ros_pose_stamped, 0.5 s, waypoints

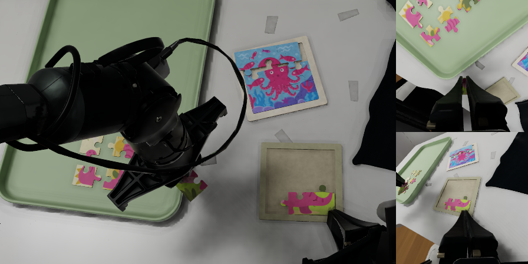R 155 -68 15, 66 46 -59, 30 -88 -36, 0. L 201 126 62, 1 0 -100, 73 -69 1, 6. Camera 1 0 709, 36 15 -92, 6 -99 -14
right_pose: {position: {x: 0.1552, y: -0.0675, z: 0.0153}, orientation: {x: -0.889, y: -0.065, z: -0.389, w: 0.232}}
right_gripper: {position: 0.0000}
left_pose: {position: {x: 0.2009, y: 0.1258, z: 0.0616}, orientation: {x: 0.918, y: 0.395, z: 0.002, w: 0.002}}
left_gripper: {position: 0.0062}

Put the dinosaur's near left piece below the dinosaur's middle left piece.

right_pose: {position: {x: 0.1543, y: -0.0686, z: 0.0125}, orientation: {x: -0.895, y: -0.067, z: -0.380, w: 0.222}}
left_pose: {position: {x: 0.2025, y: 0.1961, z: 0.0225}, orientation: {x: 0.752, y: 0.659, z: 0.003, w: 0.003}}
left_gripper: {position: 0.0018}
